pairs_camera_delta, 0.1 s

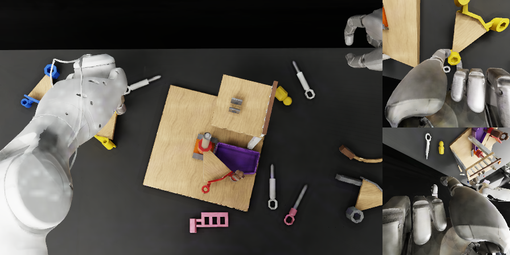R 308 -153 827, -26 18 95, -8 98 -20, 19, tips -47 -80 194, -43 -106 194, -26 -77 96, -8 -80 90, 10 -86 79. L -187 -50 1036, 10 62 78, -63 -56 53, 27, tips -47 78 193, -46 114 194, -25 79 99, -6 81 93, 14 87 84. Camera 1030, 0 -20 -98

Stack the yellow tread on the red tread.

R: position x=+0 y=+0 z=+0 grip=+1 thumb thumb_x=+0 thumb_y=-1 thumb_z=+0 index index_x=+0 index_y=+0 index_z=+0 ring ring_x=+0 ring_y=+0 ring_z=+0 little little_x=+0 little_y=+0 little_z=+0 | L: position x=+0 y=-1 z=-3 grip=-27 index index_x=+0 index_y=+0 index_z=+0 middle middle_x=+0 middle_y=+0 middle_z=+0
